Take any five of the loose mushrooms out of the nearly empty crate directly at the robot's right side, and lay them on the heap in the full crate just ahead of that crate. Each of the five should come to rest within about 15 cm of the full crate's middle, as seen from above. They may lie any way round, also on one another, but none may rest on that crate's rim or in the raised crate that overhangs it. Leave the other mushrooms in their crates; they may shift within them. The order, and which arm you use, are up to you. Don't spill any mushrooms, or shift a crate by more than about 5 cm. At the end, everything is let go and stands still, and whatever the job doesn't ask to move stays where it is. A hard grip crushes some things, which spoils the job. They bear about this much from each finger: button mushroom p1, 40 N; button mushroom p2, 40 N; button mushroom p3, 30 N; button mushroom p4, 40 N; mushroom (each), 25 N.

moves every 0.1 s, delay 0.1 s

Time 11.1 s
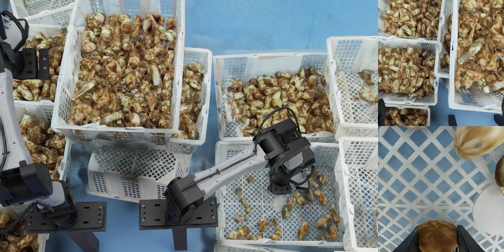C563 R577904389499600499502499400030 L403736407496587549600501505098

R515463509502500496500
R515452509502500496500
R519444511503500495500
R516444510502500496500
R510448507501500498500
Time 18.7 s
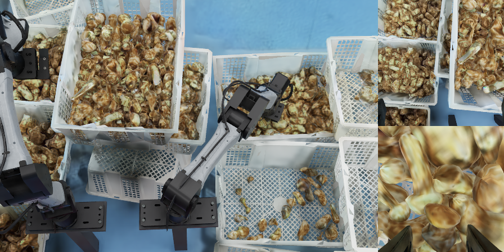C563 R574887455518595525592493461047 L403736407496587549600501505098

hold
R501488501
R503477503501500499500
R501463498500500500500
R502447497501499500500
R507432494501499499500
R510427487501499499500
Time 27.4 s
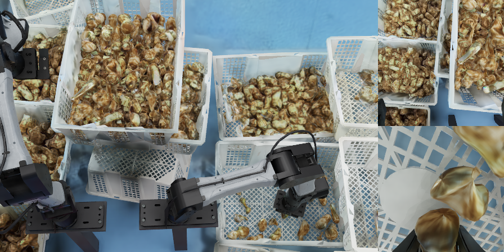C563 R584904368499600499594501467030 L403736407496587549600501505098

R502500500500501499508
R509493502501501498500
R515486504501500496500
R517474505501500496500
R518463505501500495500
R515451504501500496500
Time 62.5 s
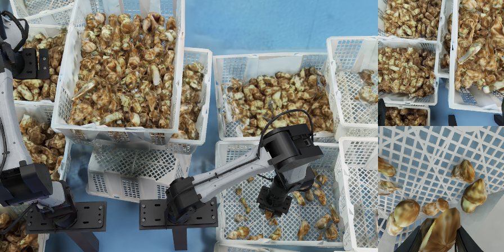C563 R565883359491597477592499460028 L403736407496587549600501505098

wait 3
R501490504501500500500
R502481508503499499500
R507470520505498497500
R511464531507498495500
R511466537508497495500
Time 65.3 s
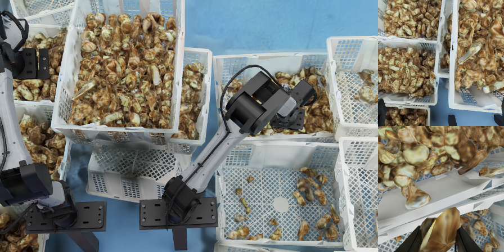C563 R583849427526593524595479477028 L403736407496587549600501505098

R513529538507497495500
R513532537507497495500
R511536534506497495500
R511541530505497496500
R510543527505498496500
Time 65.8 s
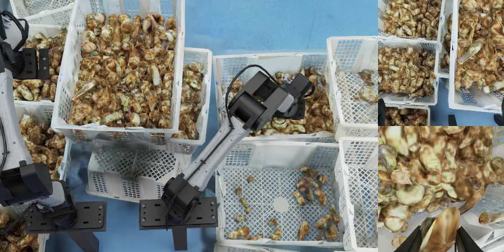C563 R588856442533588534594473479028 L403736407496587549600501505098

R509544522504498496500
R508544519504498496500
R507542515503498497500
R505539511502498497500
R503530507502498498500
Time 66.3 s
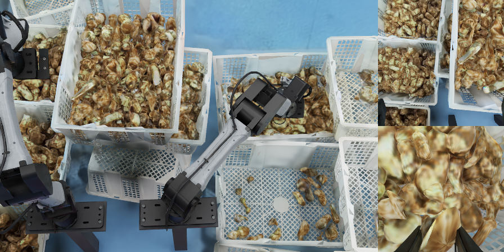C563 R592869451537584539593469479028 L403736407496587549600501505098

R502527506
R502525506
R502525506
R499527502
R497528500
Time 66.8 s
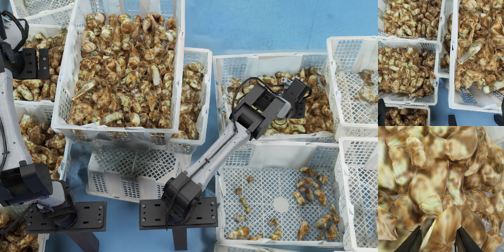C563 R595874454539582542592467478028 L403736407496587549600501505098

R496528499
R495525499
R495524499
R496524500
R496522499
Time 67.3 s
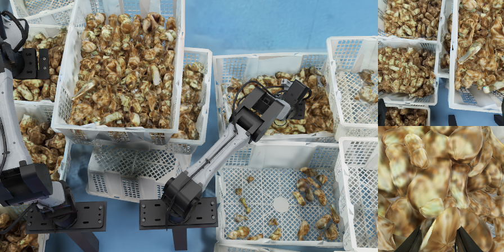C563 R596877455539582542592468478028 L403736407496587549600501505098

R494521498
R494519497
R494518497
R494518497
R494518497
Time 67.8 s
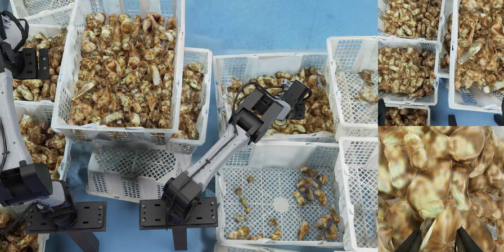C563 R596878455539582542592468478028 L403736407496587549600501505098

R494516497
R496510499
R500502502
R502497503
R502496502
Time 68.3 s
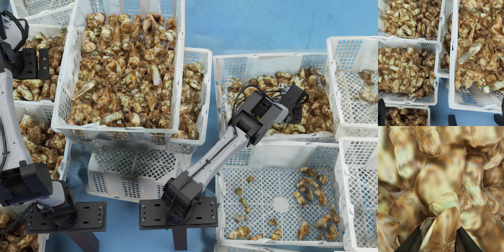C563 R594883454537583541593469480028 L403736407496587549600501505098

hold
R501498501
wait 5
R501499500500500499518
R501499500500500499518
R500499500500500500509
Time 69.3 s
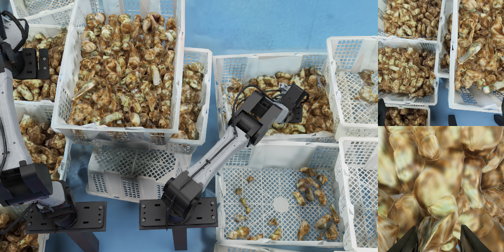C563 R594883454538583541593468480041 L403736407496587549600501505098

hold
hold
hold
R500488500
R501476500
R498462495499500500500
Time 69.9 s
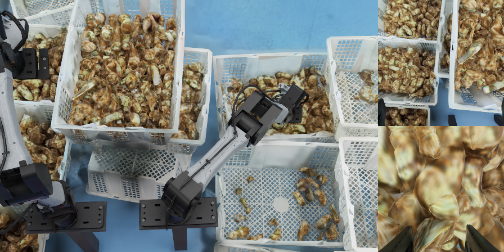C563 R593884453537584540593469480045 L403736407496587549600501505098

R500445494499499500500
R500437488499499500500
R498439480498499501500
R495453471496499502500
R494466465495499504500
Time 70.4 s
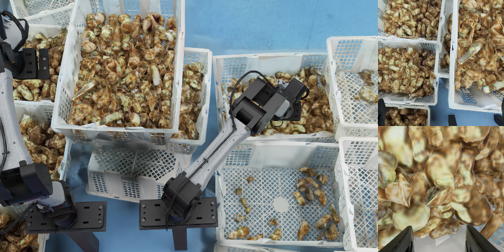C563 R588868447533587537594471484045 L403736407496587549600501505098

R496474460494499504500
R497475459495499504500
R498475460495499503500
R498474461496499503500
R498478461496498503500
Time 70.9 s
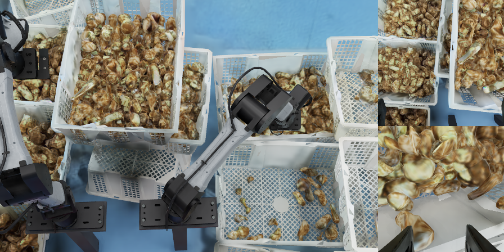C563 R584861431526592528596476488045 L403736407496587549600501505098

R497482459496498504500
R496486458495498504500
R496488457495498504500
R496490458495498504500
R496491458495497504500
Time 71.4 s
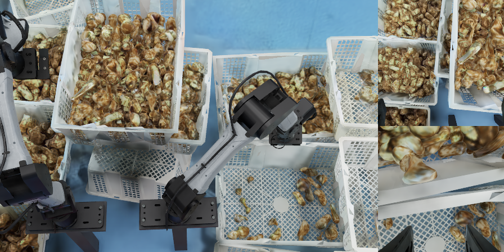C563 R580858415520596521598482491045 L403736407496587549600501505098

R497493458495497504500
R496495457495497504500
R496497457496497504500
R495499457496497505500
R495501458496497505500
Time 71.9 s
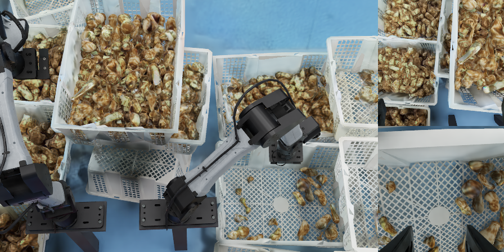C563 R578860397513598513599488495045 L403736407496587549600501505098

R496502459496497504500
R495504459495497504500
R494506458495497504500
R494509458495498504500
R492513456494498505500
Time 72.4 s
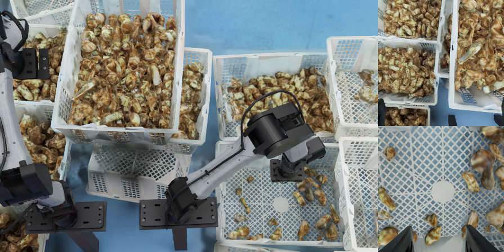C563 R577863383507599509600493498045 L403736407496587549600501505098

R491518455494498505500
R488523454493497506500
R484528456493497506500
R485527462494498505500
R486524468494498505500
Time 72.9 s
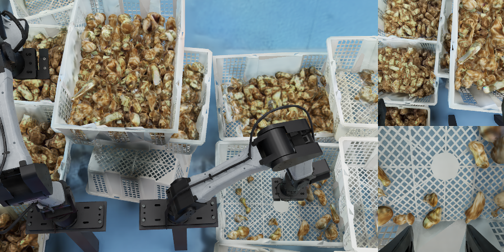C563 R577868369504600504600496500045 L403736407496587549600501505098

R487518476495499504500
R489517481496499503500
R491516484497500503500
R489517484497500504500
R491517485497501503500
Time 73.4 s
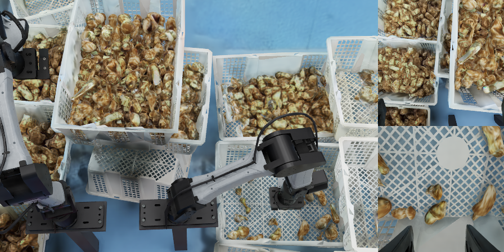C563 R574873363501600502600499502045 L403736407496587549600501505098

R495515486
R497513487
R497513487
R497512488
R497510489
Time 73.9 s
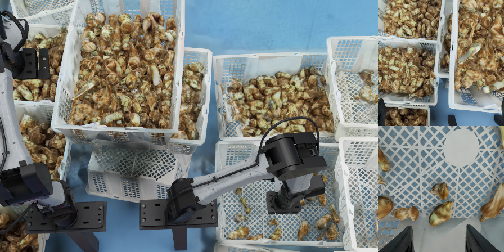C563 R573877361500600501600500502045 L403736407496587549600501505098

R498508490
R499506491
R499506491
R498506491
R498506490
R498504492
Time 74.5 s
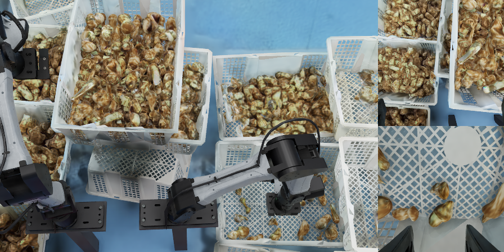C563 R573878360500600501600500502045 L403736407496587549600501505098

R499502495
hold
hold
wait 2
R500509499
R500518499
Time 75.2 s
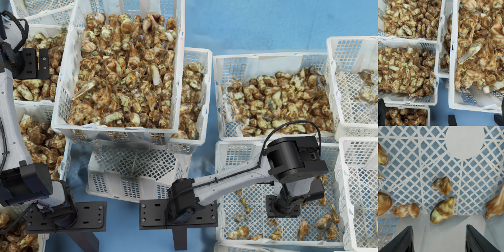C563 R572879359500600499600500501045 L403736407496587549600501505098

R499527498
R498531498
R499531499
R500529499
R500525500
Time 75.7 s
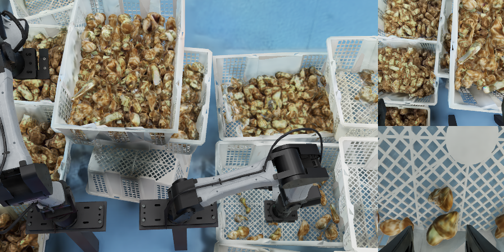C563 R572891358500600499600501501045 L403736407496587549600501505098

R500523500
R500520500
R500518500
R499514500
R500512500
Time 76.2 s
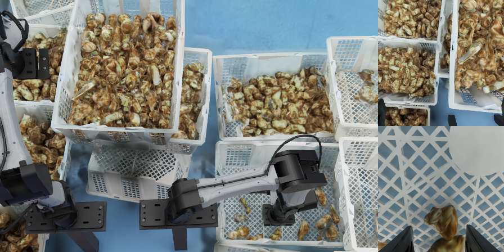C563 R572901358499600499600501501045 L403736407496587549600501505098

R500509500
R500507500
R500503500500500501495
R500501501500500501495
R500500501500500500495
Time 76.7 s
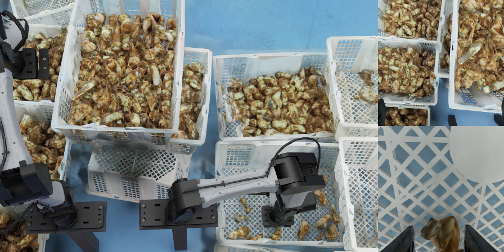C563 R573904358500600499600500501042 L403736407496587549600501505098

R498500500500500501495
R495500500500500502495
R496500500500500501495
R497500500500500501495
R496500500500500501495
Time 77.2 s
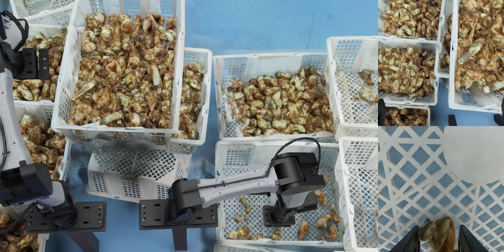C563 R573904358500600500600500501033 L403736407496587549600501505098

R497500500500500501495
R497500500500500501495
R497500500500500501495
R497500500500500501495
R497500500500500501495
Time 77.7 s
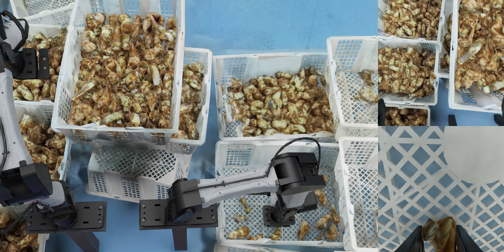C563 R573904358500600500600500501028 L403736407496587549600501505098

R505494502501500499508
R512487503501500497500
R514477503501500496500
R517466504501500496500
R518454504501500495500
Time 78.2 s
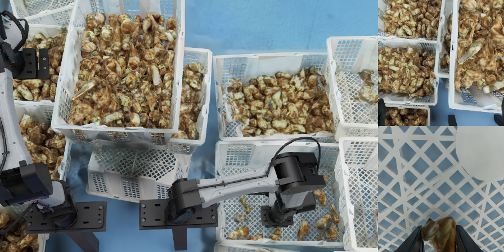C563 R571903358498600499600502501028 L403736407496587549600501505098

R521446505502500495500
R515447503501500496500
R509451502501500498500
R508466502
R512478503501500496500
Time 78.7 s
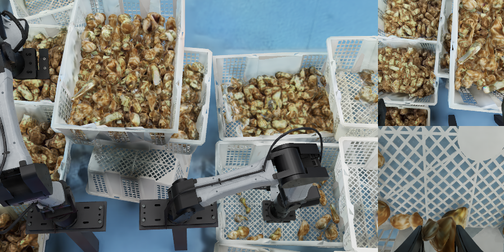C563 R569888357496600499600504501028 L403736407496587549600501505098

R515486503502500495500
R515487503502500495500
R517487504502500495500
R518487504502500495500
R516489504501500495500
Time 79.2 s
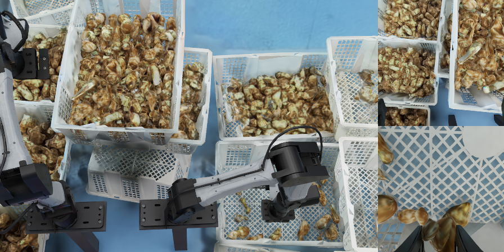C563 R569886357496600499600504501028 L403736407496587549600501505098

R511493502501501497500
R505497501
hold
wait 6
R501490505501500499500
R501480508502500498500
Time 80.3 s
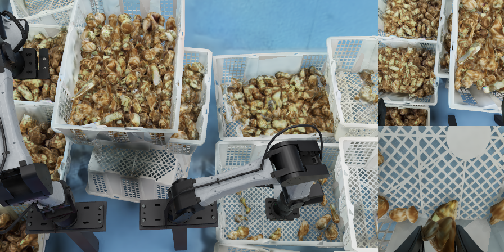C563 R572883358499600500600501501028 L403736407496587549600501505098

R501470519503500497500
R500467528504500497500
R497470537505500498500
R494474539506500498500
R492479538505501499500
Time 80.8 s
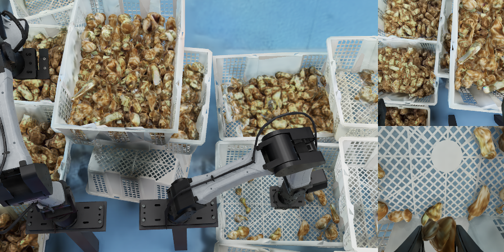C563 R576870366506600505600494501028 L403736407496587549600501505098

R491482538505502499500
R493483539505502499500
R492483540506502499500
R494484540506502499500
R494486541506502498500
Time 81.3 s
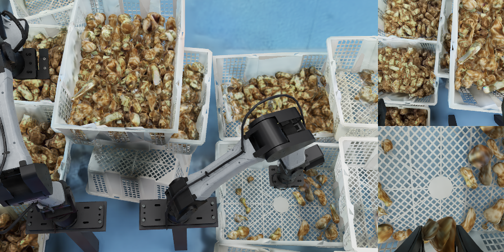C563 R576862382512599513599488500028 L403736407496587549600501505098

R495487542506502498500
R498487543507502497500
R501488545508502496500
R505487547508502494500
R507488549508502494500
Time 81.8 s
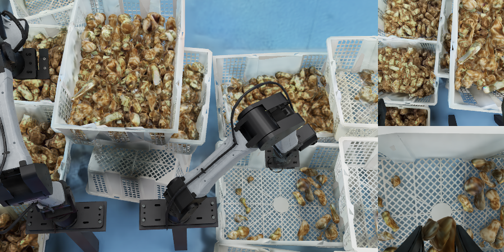C563 R575857397515597520599485498028 L403736407496587549600501505098

R508488550508502494500
R508490550508502494500
R507494549508502495500
R505499547507502495500
R503506545506502496500
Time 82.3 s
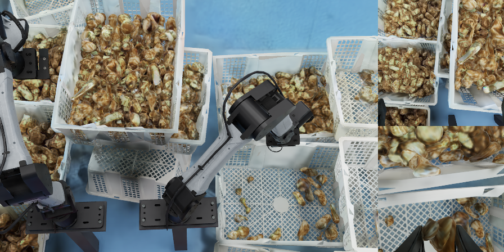C563 R578851416525592532597476495028 L403736407496587549600501505098

R500515542505502497500
R498523538503503499500
R499527536502503499500
R501528537503503497500
R502530536503503497500
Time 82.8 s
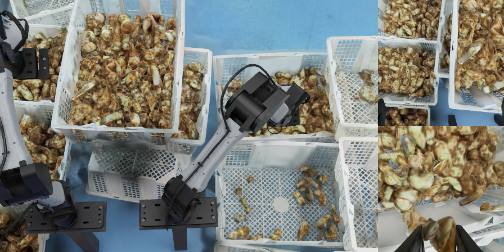C563 R581850436531585542595470491028 L403736407496587549600501505098

R501535534502503497500
R502539532502503497500
R502541530502503497500
R502545527501503498500
R502547525501502498500
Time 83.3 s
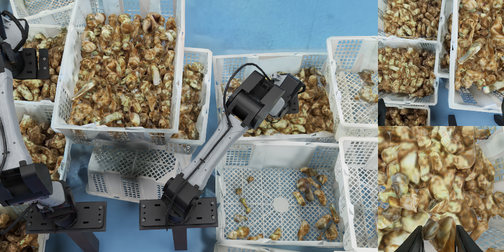C563 R585857452536579550593466487028 L403736407496587549600501505098

R502548521501502498500
R500549517500502498500
R499547513499502498500
R497545510499502498500
R495537505
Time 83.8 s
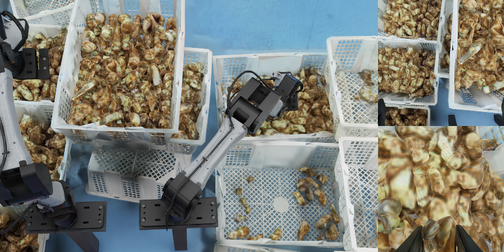C563 R589869462539575553592464484028 L403736407496587549600501505098

R494535502
R494533501
R494533501497501500500
R490535497496501501500
R489535496495501502500
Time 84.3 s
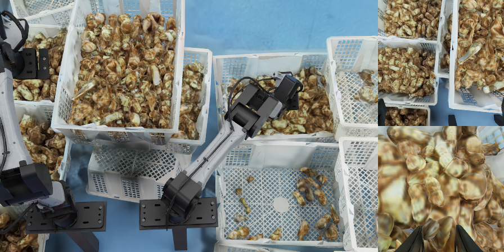C563 R591873465541572555591462482028 L403736407496587549600501505098

R489535496495501502500
R489531496496501501500
R489531496496501501500
R488532495495501501500
R488530495495501501500
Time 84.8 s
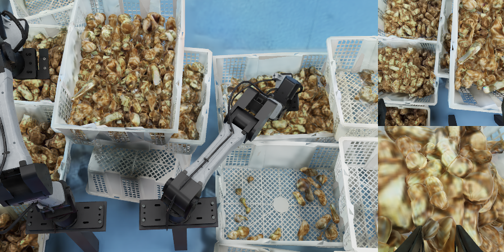C563 R592877466541573555591462482028 L403736407496587549600501505098

R487528494495500501500
R487526493496500501500
R488525493496501501500
R487526493496501501500
R487526493496501501500
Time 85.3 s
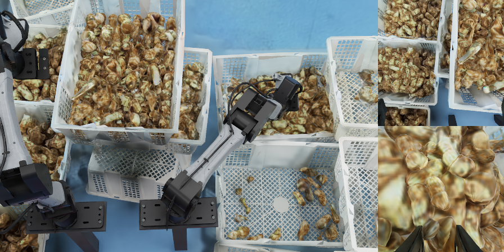C563 R592878466541573555591462482028 L403736407496587549600501505098

R489523493496500501500
R494513496
R500502499
R500502498
R500502498
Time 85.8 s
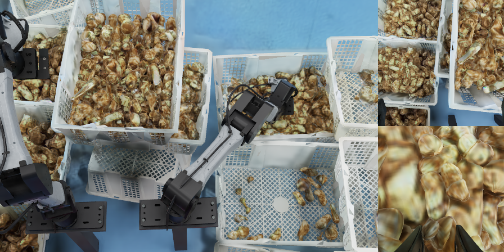C563 R589883465540575552591462483028 L403736407496587549600501505098

R500502499
R500502499
hold
R499501499
R499501499
hold
R499501499
R499501499499500501518
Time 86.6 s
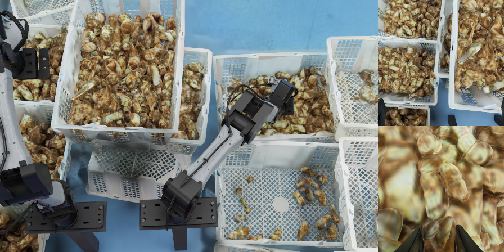C563 R589883465541575552591462483028 L403736407496587549600501505098

R499501499499500501518
R499502499500500501510
R498502498
R498502498
R498503498
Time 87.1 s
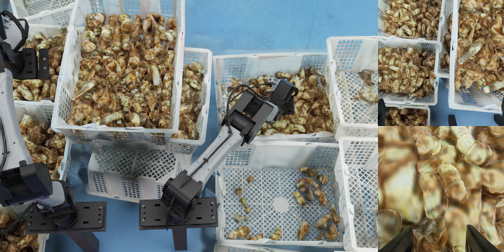C563 R589883465541575552591462483046 L403736407496587549600501505098

R499491499500500500500
R500480500501500499500
R497467495
R495456493
R493442490
R494429491503500498500
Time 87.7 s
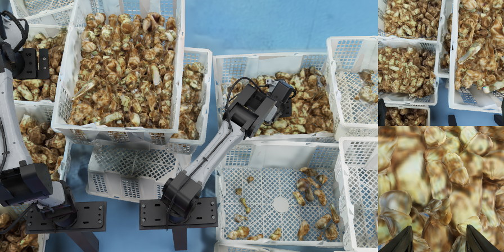C563 R585880459539578550592464484046 L403736407496587549600501505098

R497420496504500497540
R508429508507500495540
R509430510507500494531
R505437504506500495513
R502437500505500496506
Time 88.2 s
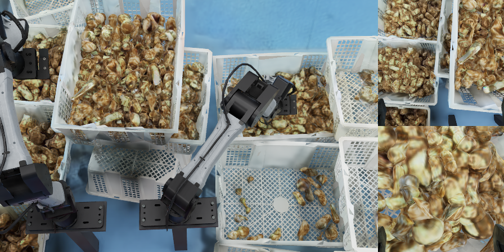C563 R580864453537580548593465485095 L403736407496587549600501505098

R507444507506500495500
R511454512507500495500
R510466511505500495500
R508473508504500496500
R508472509505500496500
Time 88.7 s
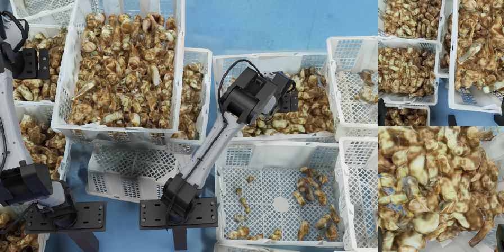C563 R579856452538579548592465485098 L403736407496587549600501505098

R509472510505500496500
R509473510505500496500
R508479508504500497500
R505489504
R502498501
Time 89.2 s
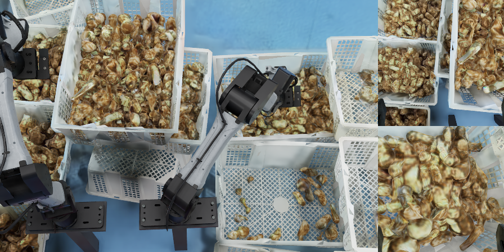C563 R581849454540576551591463483098 L403736407496587549600501505098

R501502499
hold
hold
hold
hold
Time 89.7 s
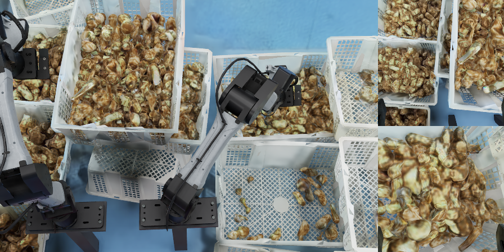C563 R581849454540575552591463483098 L403736407496587549600501505098

hold
hold
hold
hold
hold
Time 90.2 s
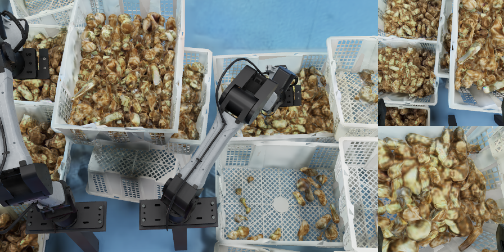C563 R581849454540575552591463483098 L403736407496587549600501505098

hold
hold
hold
hold
hold
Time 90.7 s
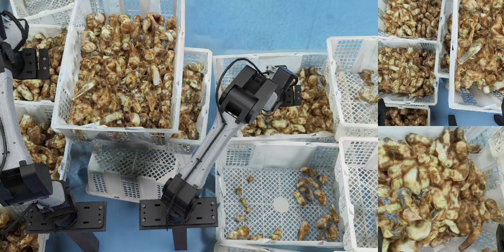C563 R581849454540575552591463483098 L403736407496587549600501505098

done
